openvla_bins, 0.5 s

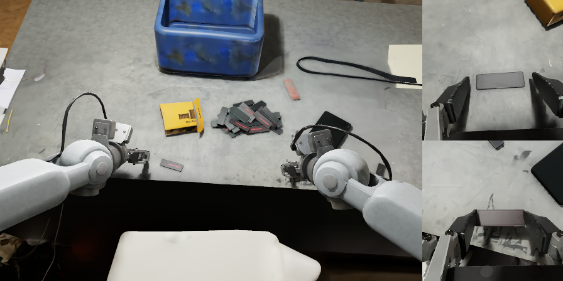R 228 63 933, 0 3 100, 97 -26 0, 62. L -218 31 975, 7 -2 100, 99 16 -7, 77. Camera 850, 4 -55 -83

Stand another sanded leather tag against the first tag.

84 116 128 121 122 70 131 128 131 132 128 128 128 194
